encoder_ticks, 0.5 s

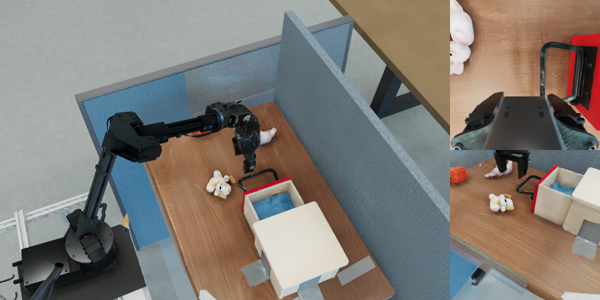R joints 17 27 -7 -4 67 18, 382 96 77, 4 -8 -100, 1 -100 8, 56. Camera 151 -457 962, 18 55 -82, 95 -32 0
2239,2354,1972,2000,2813,2250,56

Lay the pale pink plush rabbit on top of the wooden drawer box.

2303,2589,1569,2053,2947,2380,56
